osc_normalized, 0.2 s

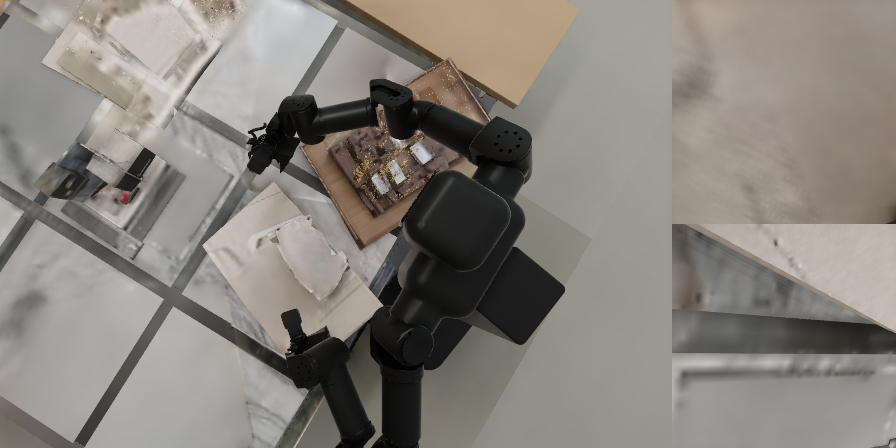R 596 53 130, 24 57 -78, 94 6 34, 0. L 130 424 142, -1 0 -100, -59 -81 1, 0. Camera 203 180 1386, 5 -9 -99, -84 -54 1

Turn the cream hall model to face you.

[0.000, 0.000, 0.000, 0.000, 0.000, 0.000, 1.00, -0.033, -0.007, 0.001, 0.006, -0.005, 0.020, 1.00]
